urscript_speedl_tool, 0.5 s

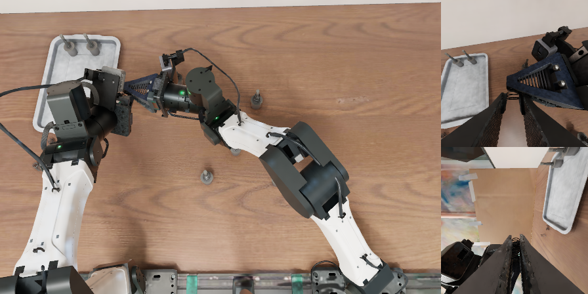R -225 715 386, -98 -1 21, -1 100 1, 15. L -234 714 360, 20 62 76, 97 0 -26, 17. Camera 895, -3 94 33, 100 3 0

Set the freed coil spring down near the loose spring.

speedl(in_tool([0.005, 0.000, 0.000, 0.00, 0.03, 0.00]), a=5) # right
rq_move(172) # right
speedl(in_tool([-0.011, -0.003, -0.010, 0.02, 0.00, -0.02]), a=5) # left
rq_move(223) # left
